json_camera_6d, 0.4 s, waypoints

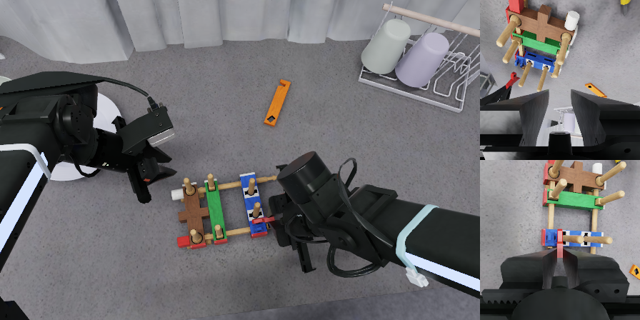R 57 105 641, -38 17 91, -21 -97 9, 7. L -127 11 628, 61 20 77, -40 -76 51, 28. Camera 756, 1 -38 -92
{"right": {"position": [0.057, 0.105, 0.641], "rotation": [-0.898, 0.160, -0.410, -0.215, -0.973, 0.089], "gripper": 0.007}, "left": {"position": [-0.127, 0.011, 0.628], "rotation": [-0.685, 0.619, 0.384, -0.399, -0.760, 0.513], "gripper": 0.028}}

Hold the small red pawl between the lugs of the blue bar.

{"right": {"position": [0.062, 0.110, 0.654], "rotation": [-0.906, 0.124, -0.405, -0.184, -0.977, 0.111], "gripper": 0.000}, "left": {"position": [-0.127, 0.011, 0.628], "rotation": [-0.684, 0.620, 0.386, -0.399, -0.760, 0.513], "gripper": 0.029}}
